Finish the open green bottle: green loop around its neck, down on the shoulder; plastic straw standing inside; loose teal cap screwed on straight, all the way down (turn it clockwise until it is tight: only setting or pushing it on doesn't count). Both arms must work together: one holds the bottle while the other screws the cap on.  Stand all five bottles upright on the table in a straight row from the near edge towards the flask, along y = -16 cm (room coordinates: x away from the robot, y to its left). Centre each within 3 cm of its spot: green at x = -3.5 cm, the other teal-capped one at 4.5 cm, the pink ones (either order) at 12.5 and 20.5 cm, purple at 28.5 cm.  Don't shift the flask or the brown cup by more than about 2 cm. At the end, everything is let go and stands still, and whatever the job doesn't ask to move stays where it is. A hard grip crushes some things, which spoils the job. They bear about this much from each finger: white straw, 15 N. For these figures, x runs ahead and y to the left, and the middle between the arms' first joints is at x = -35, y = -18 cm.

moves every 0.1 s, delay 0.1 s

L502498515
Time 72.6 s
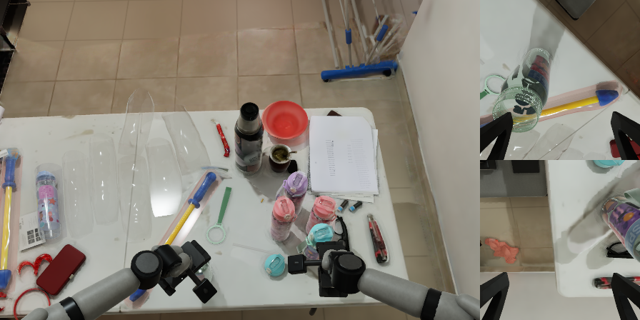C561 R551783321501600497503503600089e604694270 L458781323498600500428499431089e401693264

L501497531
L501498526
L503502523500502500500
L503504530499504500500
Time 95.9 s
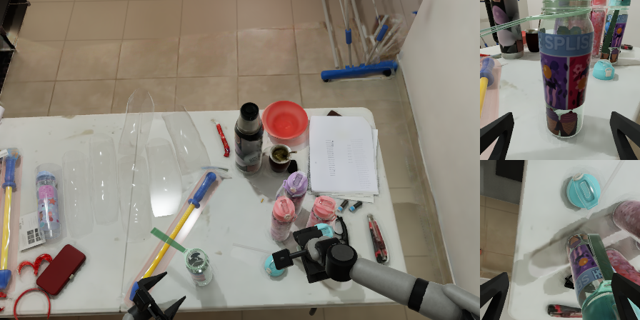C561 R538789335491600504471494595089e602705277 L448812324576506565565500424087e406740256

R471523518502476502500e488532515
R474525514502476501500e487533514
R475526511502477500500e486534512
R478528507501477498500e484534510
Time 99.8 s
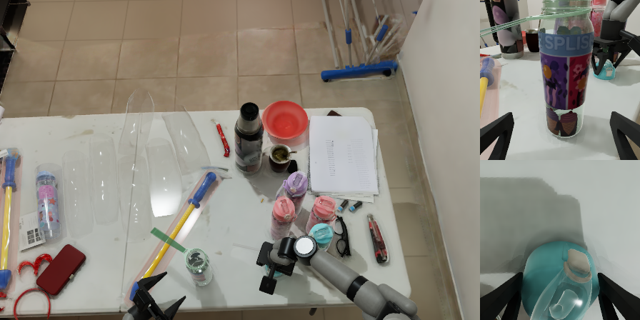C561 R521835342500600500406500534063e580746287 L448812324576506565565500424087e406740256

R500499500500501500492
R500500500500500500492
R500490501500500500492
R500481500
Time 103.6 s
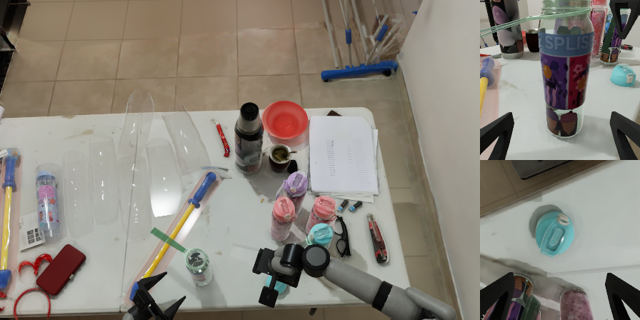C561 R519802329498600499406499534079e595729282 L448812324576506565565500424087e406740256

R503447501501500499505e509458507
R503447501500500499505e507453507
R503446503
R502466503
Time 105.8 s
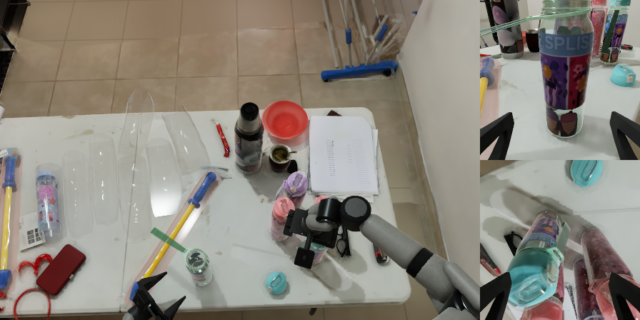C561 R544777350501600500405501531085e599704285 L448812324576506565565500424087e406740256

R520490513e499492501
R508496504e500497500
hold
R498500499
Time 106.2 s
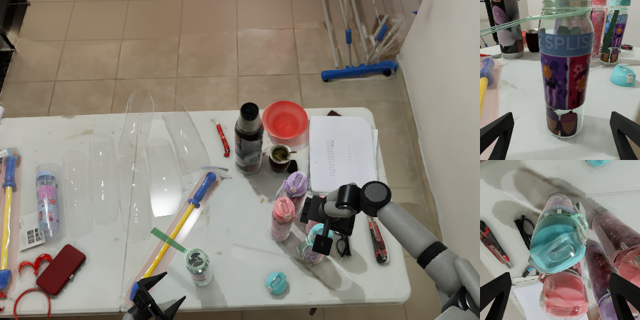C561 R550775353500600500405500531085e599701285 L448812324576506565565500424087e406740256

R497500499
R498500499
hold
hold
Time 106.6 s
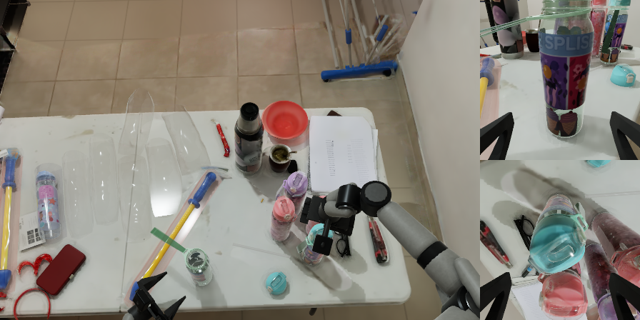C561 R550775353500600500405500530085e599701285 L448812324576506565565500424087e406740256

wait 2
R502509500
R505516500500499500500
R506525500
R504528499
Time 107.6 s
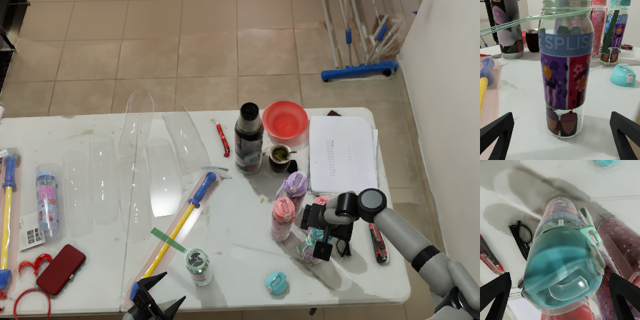C561 R551788353499600499404499529085e598708286 L448812324576506565565500424087e406740256

R501504501500500499492
R502502502501500499485
R502502501501500499485
R502502501500500499485
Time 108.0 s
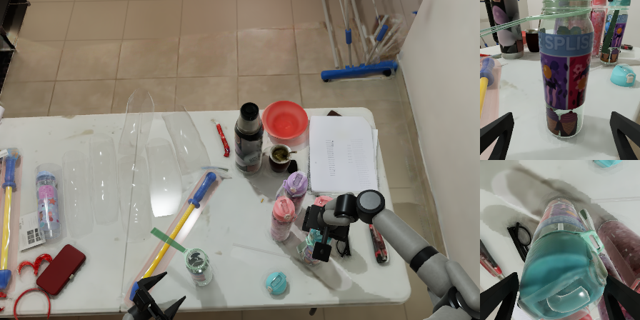C561 R551788353499600499404499529068e598709286 L448812324576506565565500424087e406740256

R502502501500500499485
R501502501500500499492
R502502500500500499492
R502489500500500500492
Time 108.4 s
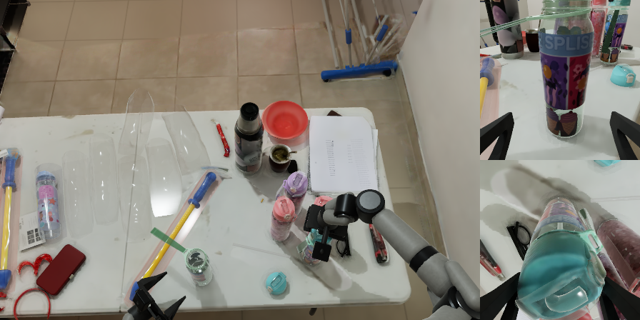C561 R551788353499600500404499529064e598708286 L448812324576506565565500424087e406740256

R502477500
R499481500
R501488501
R498496498
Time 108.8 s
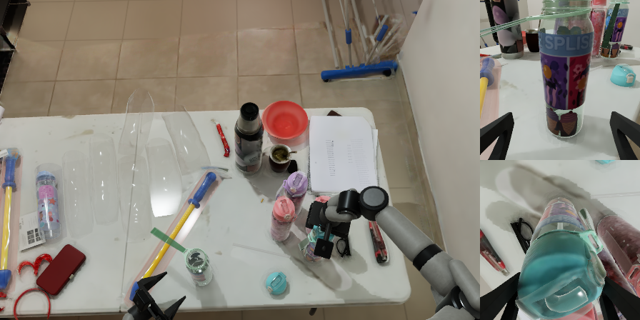C561 R552784354499600500405499530064e598706286 L448812324576506565565500424087e406740256

R497498497
R498498497
R498498498
R499498498
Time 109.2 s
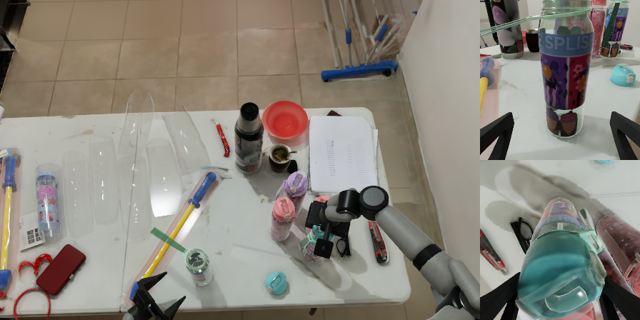C561 R552784354499600500404499529064e598706286 L448812324576506565565500424087e406740256

hold
hold
hold
R485499499
R471499499500501499490
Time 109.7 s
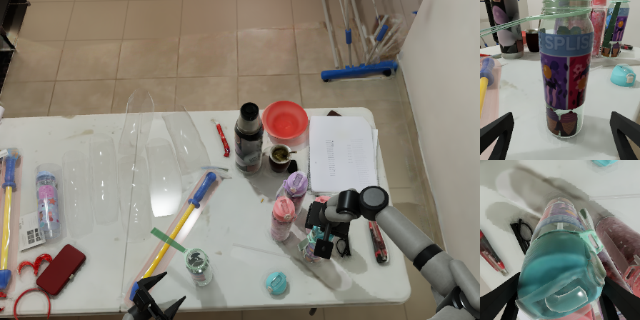C561 R551783353500600499405500530064e597706286 L448812324576506565565500424087e406740256

R461498499
R457498499
R461498499
R462499498
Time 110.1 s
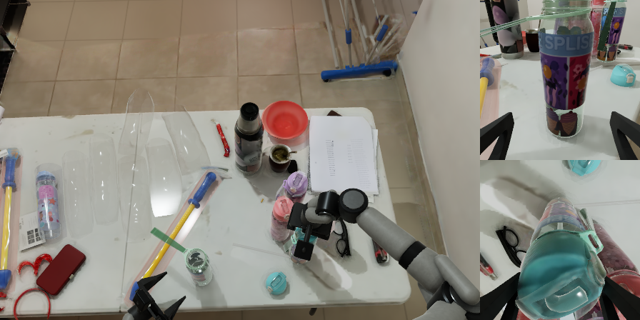C561 R537783352500600499405501531064e594709290 L448812324576506565565500424087e406740256

R461499497
R461498498
R462498498e483500514
R462498497e482497514
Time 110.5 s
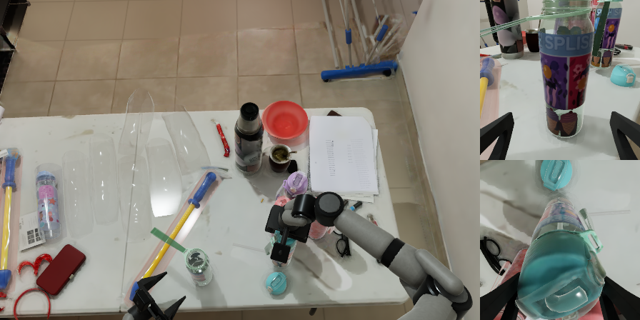C561 R522784349500600498405501530064e589712294 L448812324576506565565500424087e406740256

R462497498
R463497499
R467499497
R469502496e481498512
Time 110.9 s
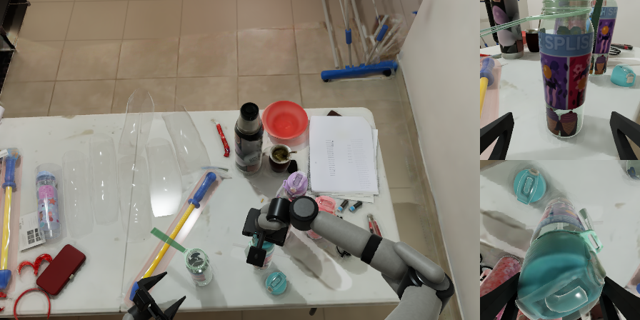C561 R507783347499600498405500530064e583712299 L448812324576506565565500424087e406740256

R477504499e483495510
R481504502
R485504504
R487506502
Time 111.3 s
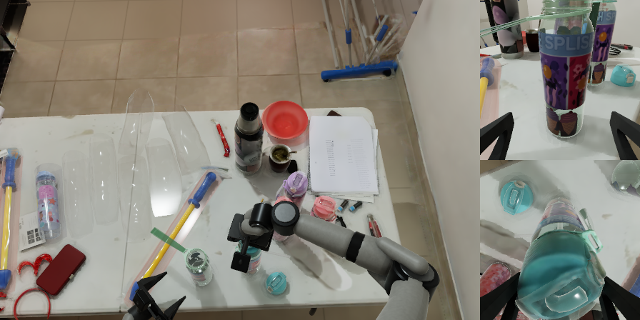C561 R501784345500600498404501529064e578712302 L448812324576506565565500424087e406740256

R493507502
R497507504e495494503
R500507505e496492502
R500504505
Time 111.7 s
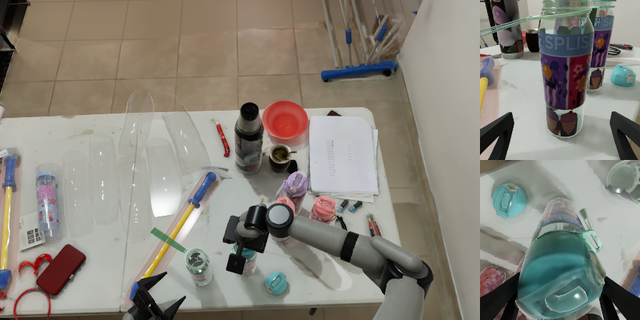C561 R499787344501600498404501529064e576713303 L448812324576506565565500424087e406740256

R496501506
R497504505
R499504505501501501514
R499502504501501501514
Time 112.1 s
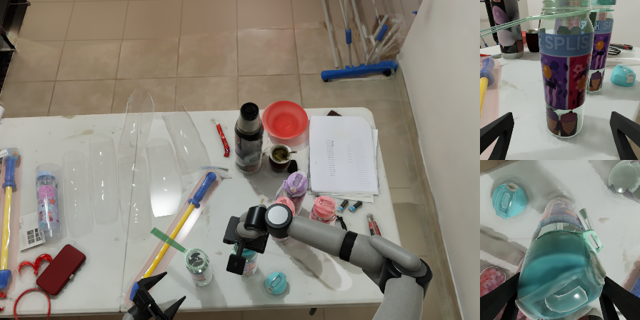C561 R498788345501600498404501529065e575712303 L448812324576506565565500424087e406740256

R498501503501501501511
R499501503
R498501503
R499501504
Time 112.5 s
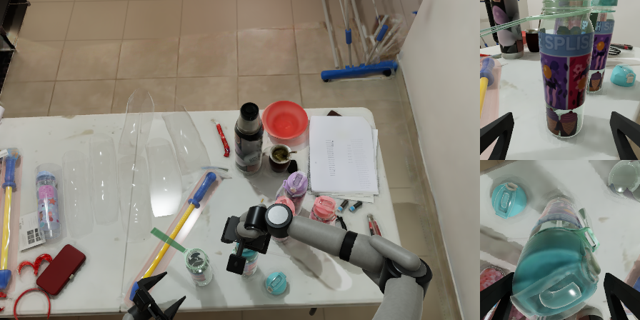C561 R498788345500600499404500529076e575712303 L448812324576506565565500424087e406740256

R500501503
R500485502
R500469502
R499461501501500500509
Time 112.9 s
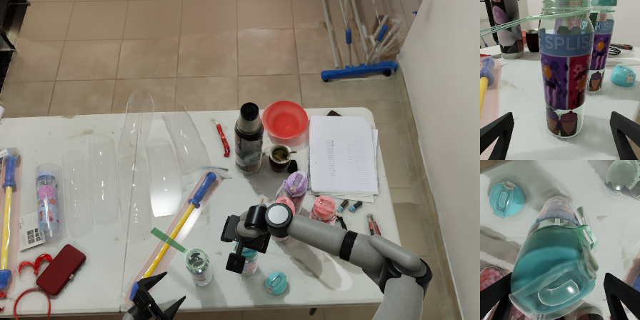C561 R498786346499600499405500530076e575710303 L448812324576506565565500424087e406740256

R501463501501500499510e502471499
R503481498499500499506e500480499
R503493500
R502500498
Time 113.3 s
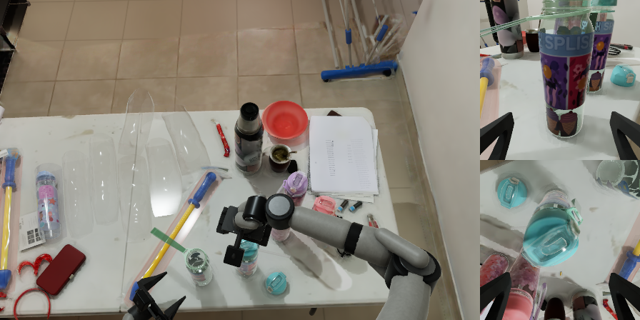C561 R497774347500600501405499530085e576703303 L448812324576506565565500424087e406740256

R502501497
R502501497
R502501497
R501501498
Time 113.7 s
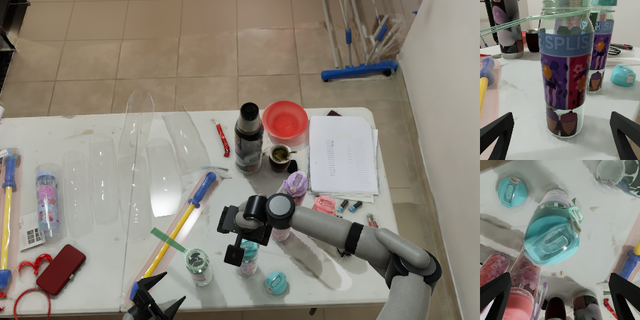C561 R498774347500600501405499530085e576702303 L448812324576506565565500424087e406740256

hold
hold
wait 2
R503500500499501501492
R506500501499503502492
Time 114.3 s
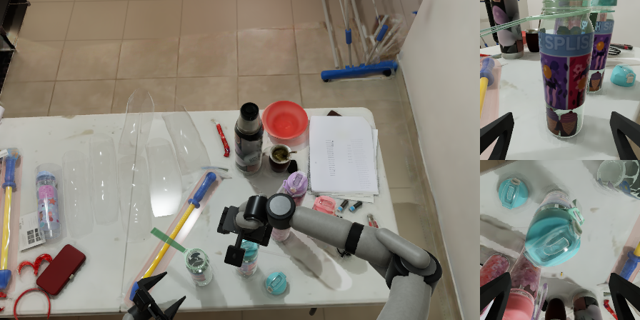C561 R498774346499600499405500530082e577702302 L448812324576506565565500424087e406740256

R514500501497509506485
R518499501495514510485
R520500501495516511488
R519502500495516510500
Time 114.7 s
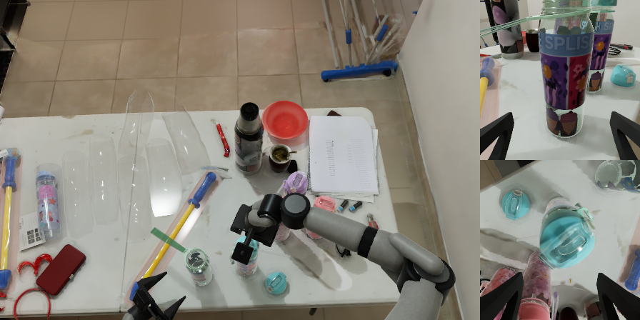C561 R505775346488599494411492545061e583703299 L448812324576506565565500424087e406740256

R515504497494516511500
R513504499495516511500
R514506499495516511500
R513506499494516511500
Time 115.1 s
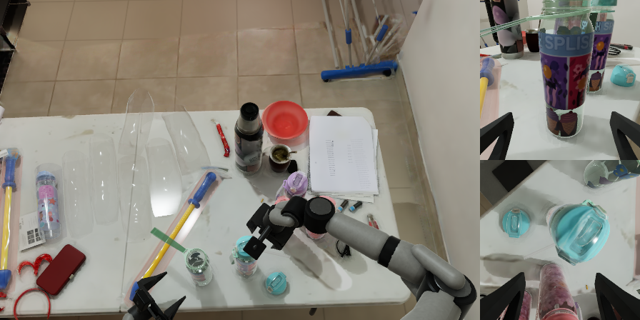C561 R510777344471595490424484563061e591704292 L448812324576506565565500424087e406740256

R513508500494516510500
R512509500495516510500
R511510500495516511500
R512511501494516511500
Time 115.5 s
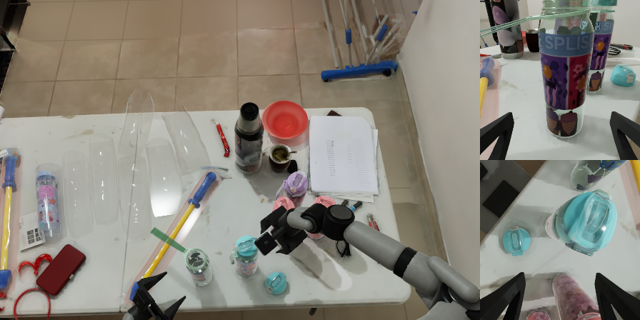C561 R514780344457590489440481578061e596706287 L448812324576506565565500424087e406740256

R513513502494516510500
R513515502494516510500
R513518503494517510500
R515520505494517510500
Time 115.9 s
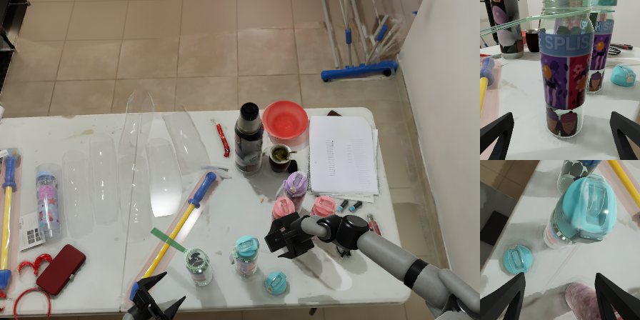C561 R518784343442581492461481590061e599709283 L448812324576506565565500424087e406740256

R515521505494516510500
R514522506495516510500
R514525507495516510500
R513528506494516510500
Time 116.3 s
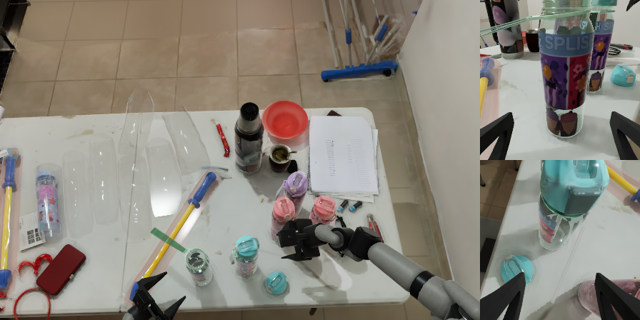C561 R523794345428569501488485598061e601716279 L448812324576506565565500424087e406740256

R514531507493516510500
R512533508494516510500
R509535509495515509500
R505535507495512509500
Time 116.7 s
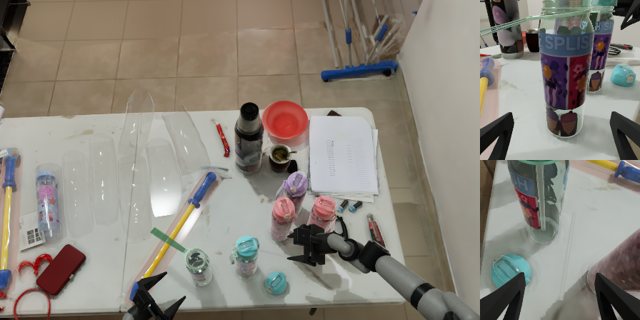C561 R529805348422561511509493599061e601724277 L448812324576506565565500424087e406740256

R504529506496510508500
R502525505498506504500
R500520503
R499516504500501501500
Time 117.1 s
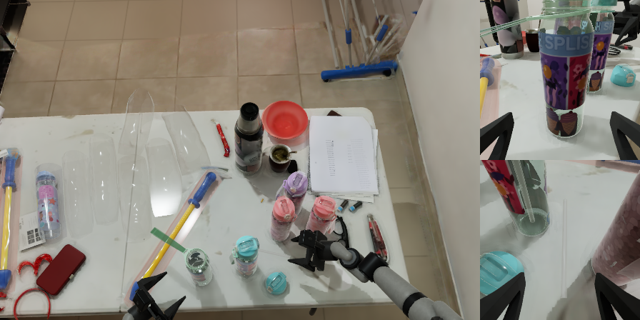C561 R531816349418555518521500598061e597733276 L448812324576506565565500424087e406740256

R500514503
R500513501
R499511500
R500508501
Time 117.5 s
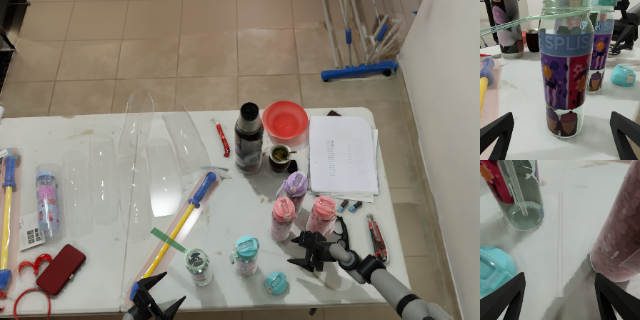C561 R531821350418554519523500597061e595738277 L448812324576506565565500424087e406740256

R500507501
R500506501500500500500
R500507500
R500507500
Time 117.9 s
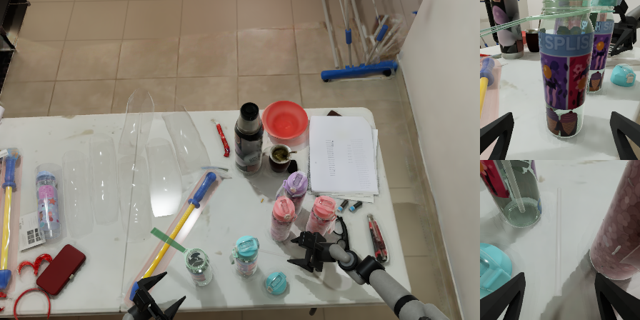C561 R531824351418554520523500597061e593740277 L448812324576506565565500424087e406740256

R500506500
R500503500
hold
hold
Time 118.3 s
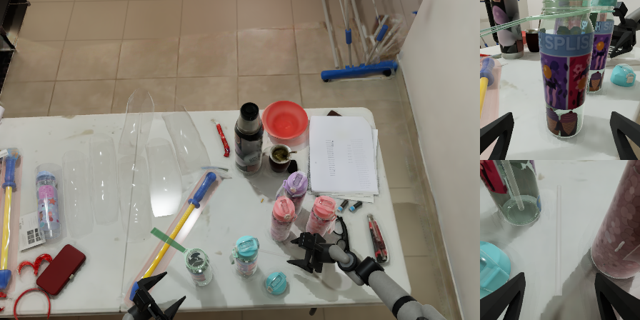C561 R531825351418554520523500597061e593741277 L448812324576506565565500424087e406740256

hold
hold
hold
hold
hold
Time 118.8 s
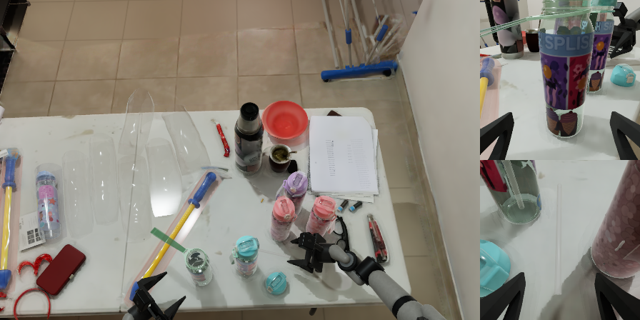C561 R532825351418554519523500597061e592741277 L448812324576506565565500424087e406740256

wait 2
R499502500
R498504500
R498504500
R497504500500500500494
R498504501500500500494
